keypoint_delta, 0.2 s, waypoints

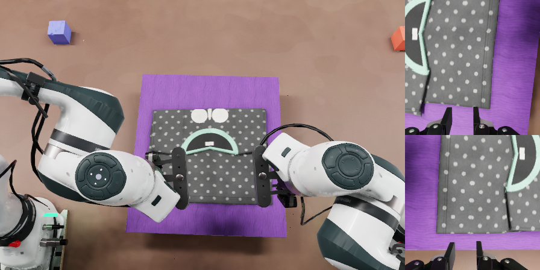R 177 806 176, -9 98 16, -4 -16 99, 29. L -108 804 165, 13 98 16, 6 16 -99, 28. Camera 1032, -1 94 34, 100 1 0

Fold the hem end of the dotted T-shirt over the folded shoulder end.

R503486480510496465510512457 L487489477481498457483513467
